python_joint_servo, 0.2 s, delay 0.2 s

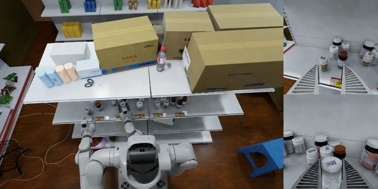R joints -62 9 -44 -108 -5 -34 -29, 531 155 92, 91 23 -35, 25 -97 1, 55. L joints 103 4 -39 -161 -37 50 5, 382 417 164, 86 19 -47, 21 -98 0, 62. Camera -159 4 1304, 55 -2 -84, -5 -100 -1
right.servo_j([-1.079, 0.151, -0.776, -1.888, -0.089, -0.586, -0.509])
right.gripper.move(0.055)
left.servo_j([1.791, 0.065, -0.674, -2.817, -0.653, 0.880, 0.091])
left.gripper.move(0.062)

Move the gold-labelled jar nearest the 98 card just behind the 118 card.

right.servo_j([-1.000, 0.163, -0.803, -1.793, -0.027, -0.547, -0.558])
right.gripper.move(0.048)
